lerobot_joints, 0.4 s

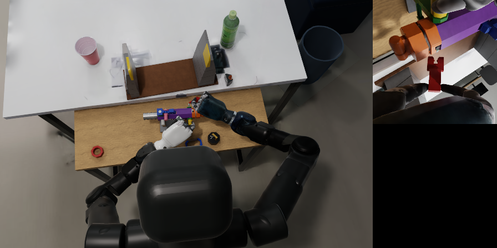R joints -47 -44 72 5 -72 17 -28, 485 -93 111, 67 38 -63, 1 85 53, 14, tips -19 99 156, -25 138 169, -25 101 110, -42 106 103, -57 111 98. L joints -25 18 -48 2 115 7 17, 407 -57 62, 69 -49 -53, -6 -77 64, 15, tips 7 96 164, 3 129 176, 26 102 112, 42 102 104, 58 110 101. Camera 7 -12 1219, 32 -2 -95, -11 -99 -1
{"right_j1.pos": -46.7, "right_j2.pos": -44.5, "right_j3.pos": 71.8, "right_j4.pos": 4.5, "right_j5.pos": -72.2, "right_j6.pos": 17.1, "right_j7.pos": -28.3, "right_grip.pos": 19, "right_thumb_x.pos": -19.2, "right_thumb_y.pos": 98.5, "right_thumb_z.pos": 155.6, "right_index_x.pos": -24.5, "right_index_y.pos": 138.0, "right_index_z.pos": 168.6, "right_middle_x.pos": -24.8, "right_middle_y.pos": 100.7, "right_middle_z.pos": 109.6, "right_ring_x.pos": -41.7, "right_ring_y.pos": 105.6, "right_ring_z.pos": 103.0, "right_little_x.pos": -57.1, "right_little_y.pos": 111.3, "right_little_z.pos": 97.9, "left_j1.pos": -24.6, "left_j2.pos": 17.7, "left_j3.pos": -48.4, "left_j4.pos": 2.1, "left_j5.pos": 114.8, "left_j6.pos": 7.4, "left_j7.pos": 17.1, "left_grip.pos": 20, "left_thumb_x.pos": 6.5, "left_thumb_y.pos": 96.4, "left_thumb_z.pos": 163.5, "left_index_x.pos": 3.3, "left_index_y.pos": 128.5, "left_index_z.pos": 176.3, "left_middle_x.pos": 26.0, "left_middle_y.pos": 101.9, "left_middle_z.pos": 112.2, "left_ring_x.pos": 42.1, "left_ring_y.pos": 102.5, "left_ring_z.pos": 103.6, "left_little_x.pos": 57.8, "left_little_y.pos": 109.6, "left_little_z.pos": 101.0}

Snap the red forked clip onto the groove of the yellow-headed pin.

{"right_j1.pos": -47.0, "right_j2.pos": -44.5, "right_j3.pos": 71.6, "right_j4.pos": 5.0, "right_j5.pos": -71.1, "right_j6.pos": 15.2, "right_j7.pos": -29.1, "right_grip.pos": 0, "right_thumb_x.pos": -19.2, "right_thumb_y.pos": 98.4, "right_thumb_z.pos": 155.6, "right_index_x.pos": -24.5, "right_index_y.pos": 137.9, "right_index_z.pos": 168.6, "right_middle_x.pos": -24.8, "right_middle_y.pos": 100.7, "right_middle_z.pos": 109.6, "right_ring_x.pos": -41.7, "right_ring_y.pos": 105.6, "right_ring_z.pos": 103.0, "right_little_x.pos": -57.2, "right_little_y.pos": 111.3, "right_little_z.pos": 97.9, "left_j1.pos": -24.6, "left_j2.pos": 17.7, "left_j3.pos": -48.4, "left_j4.pos": 2.1, "left_j5.pos": 114.8, "left_j6.pos": 7.4, "left_j7.pos": 17.1, "left_grip.pos": 0, "left_thumb_x.pos": 6.6, "left_thumb_y.pos": 96.2, "left_thumb_z.pos": 163.6, "left_index_x.pos": 3.3, "left_index_y.pos": 128.2, "left_index_z.pos": 176.2, "left_middle_x.pos": 25.9, "left_middle_y.pos": 101.9, "left_middle_z.pos": 112.1, "left_ring_x.pos": 42.1, "left_ring_y.pos": 102.5, "left_ring_z.pos": 103.6, "left_little_x.pos": 57.8, "left_little_y.pos": 109.6, "left_little_z.pos": 101.0}
